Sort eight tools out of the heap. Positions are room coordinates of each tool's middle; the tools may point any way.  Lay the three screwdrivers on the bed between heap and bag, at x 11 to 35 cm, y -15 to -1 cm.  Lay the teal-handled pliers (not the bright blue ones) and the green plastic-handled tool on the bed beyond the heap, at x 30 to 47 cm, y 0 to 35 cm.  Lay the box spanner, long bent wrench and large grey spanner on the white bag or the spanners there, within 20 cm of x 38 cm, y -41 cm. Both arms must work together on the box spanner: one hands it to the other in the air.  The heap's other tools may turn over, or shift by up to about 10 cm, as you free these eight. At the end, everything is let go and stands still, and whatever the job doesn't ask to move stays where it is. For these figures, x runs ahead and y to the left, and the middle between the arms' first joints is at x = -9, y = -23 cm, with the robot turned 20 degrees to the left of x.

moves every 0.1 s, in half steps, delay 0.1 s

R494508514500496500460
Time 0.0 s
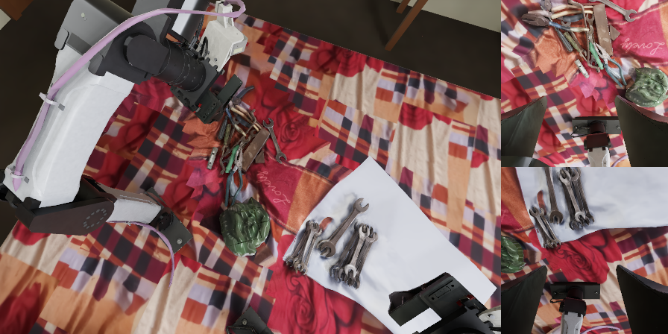C573 R570613217535588532567501425087 L478612321534587535565505424087

R488514531499492498460
R476526559501484498460
R465532577501480496482
R450540597503474495490
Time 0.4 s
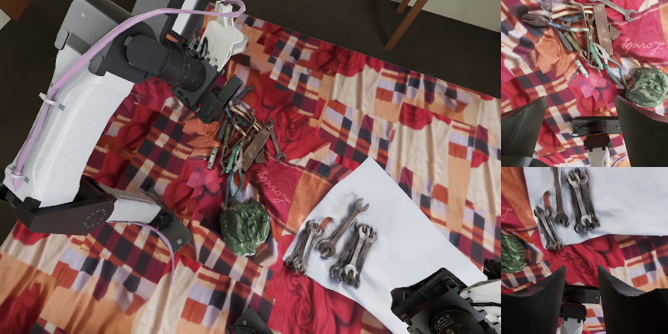C573 R568619227531588535574501433031 L478612321534587535565505424087

R443544609505470494500
R437548617505470494500
R438550621503470495500
R441558624501468496500
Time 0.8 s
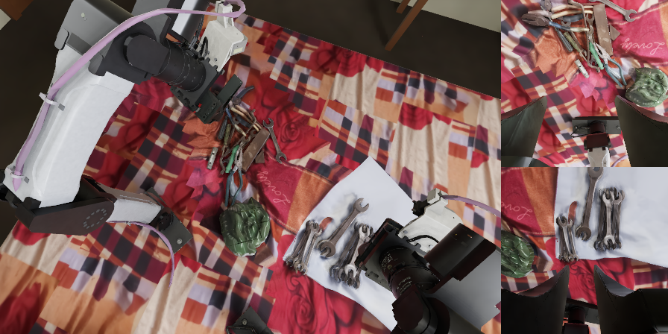C573 R559626246526586543586500449030 L478612321534587535565505424087

R444570625499468498500
R443572624498468499500
R444568625499466498500
R444566627501464496500
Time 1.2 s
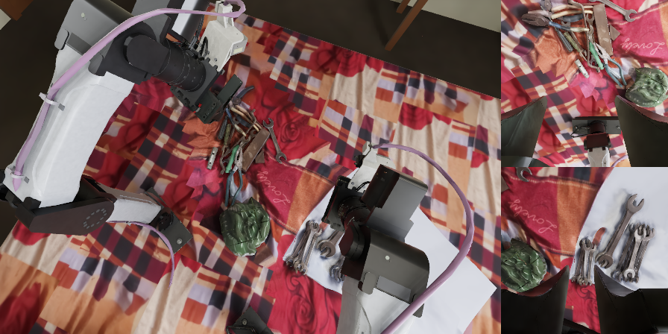C573 R549638269518585549595498468030 L478612321534587535565505424087

R443560632503462495500
R443550636507460494500
R444542642508458493500
R442542642509456495500
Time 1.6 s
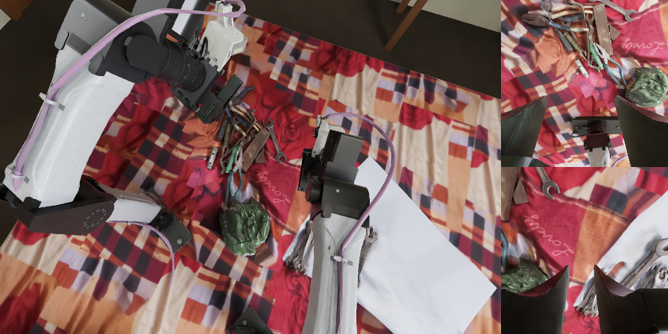C573 R539653293509586551599496490030 L478612321534587535565505424087

R439544646510454497500
R441544632510456499500
R444540621511460501500
R455538599511468501500
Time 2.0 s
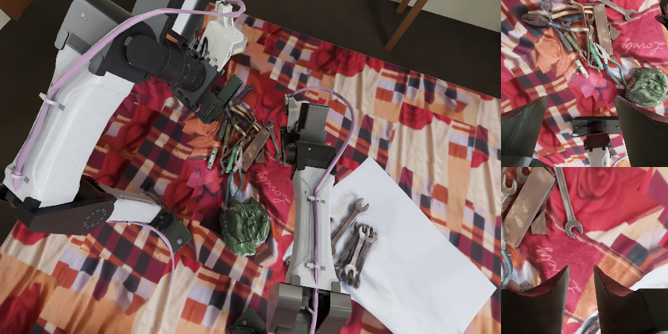C573 R530664314499585553599494511030 L478612321534587535565505424087

R462538582511474501500
R469540557509482502500
R476540545507486502500
R480532531505490503500
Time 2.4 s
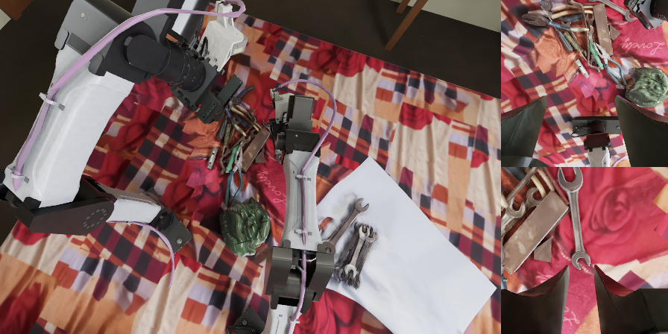C573 R527672323495584554598494519030 L478612321534587535565505424087

R483526528505494503500
R484514524507494502500
R485510519505494503500
R485510513502494501500
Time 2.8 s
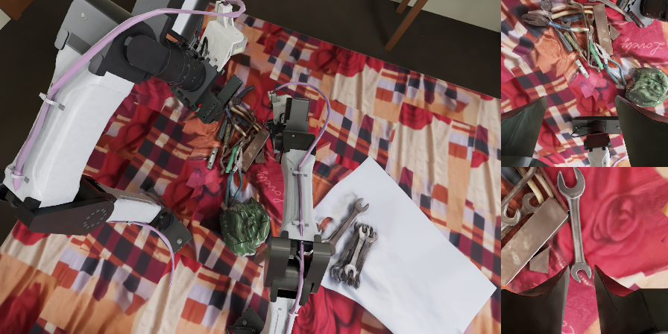C573 R527677326494583556598493520030 L478612321534587535565505424087

R484514511
R484510511
R484506511
R486502510
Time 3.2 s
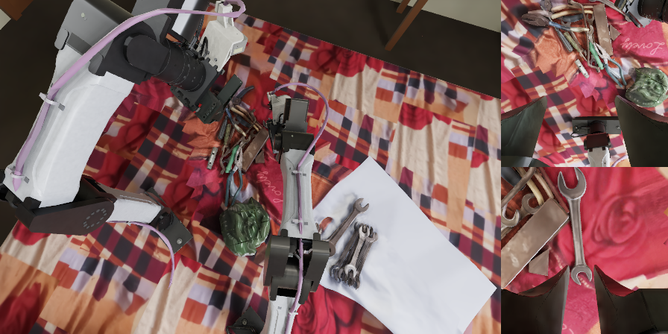C573 R526678326494583555598494521030 L478612321534587535565505424087

R486502510
R490500509
R492496509
R496492507
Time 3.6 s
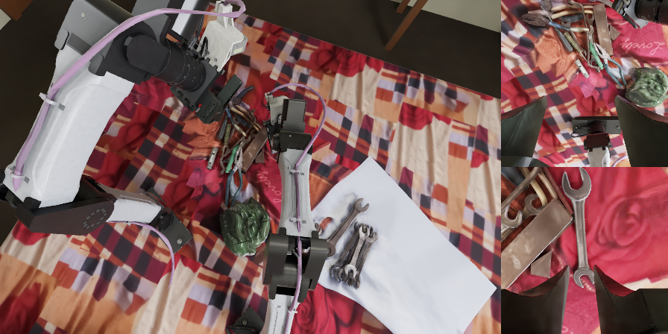C573 R525680326492583555597494523030 L478612321534588535565505424087

R499492504
R501494504
R501496502
hold
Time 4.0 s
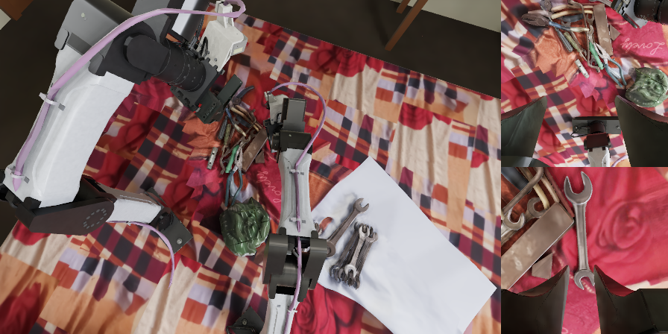C573 R524678327492582556597494523030 L478612321534588535565505424087

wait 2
R501510502
R500522506
R498532509
R498540509
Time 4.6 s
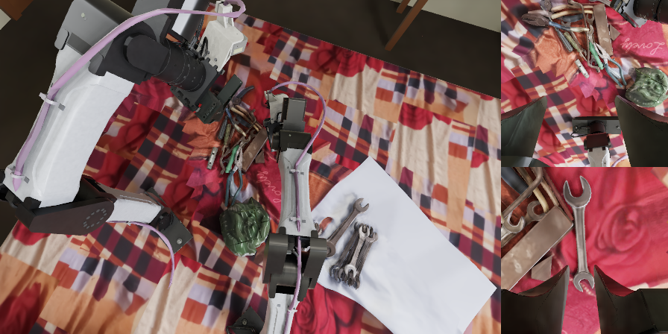C573 R525680328492582557597494523030 L478612321534588535565505424087

R497536509498498501500
R497530511
R497526511
R497524511
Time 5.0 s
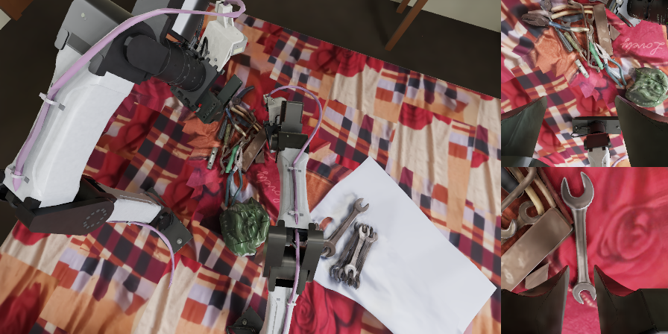C573 R524686329492583556597494523030 L478612321534588535565505424087

R497526511
R497526511
R497524509
R498520507
